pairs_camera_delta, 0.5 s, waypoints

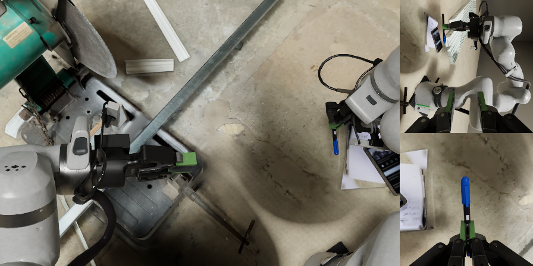R 330 -22 908, -18 36 91, -98 -12 -15, 7. L -23 55 687, 97 -3 25, 22 -38 -90, 37. Camera 1000, 0 -36 -93

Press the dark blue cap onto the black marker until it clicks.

R: position x=+105 y=+45 z=+82 rotation rx=+0.6 ry=+12.4 rz=+1.8 grip=-7 | L: position x=-5 y=-3 z=+2 rotation rx=-0.7 ry=+0.1 rz=+0.7 grip=+1
